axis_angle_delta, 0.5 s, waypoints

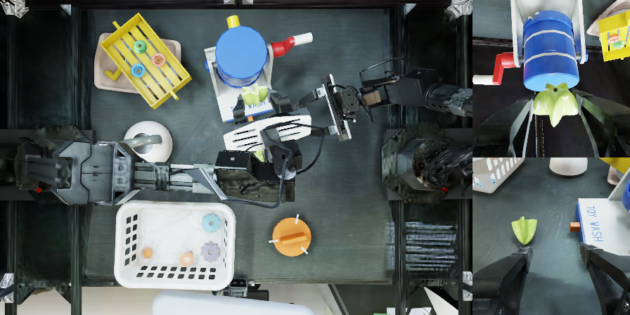R 104 -139 94, -27 89 -37, 96 29 -1, 51. L 133 -27 250, 69 17 -71, -23 97 0, 41. Camera 8 16 870, 1 -1 -100, 0 -100 1

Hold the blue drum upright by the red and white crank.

right position: 16.6 -4.3 13.3; rotation: -0.32 -0.92 -0.25 16.1; gripper: 3.8
left position: 0.0 0.0 0.0; rotation: -0.15 0.98 0.15 0.1; gripper: 0.0
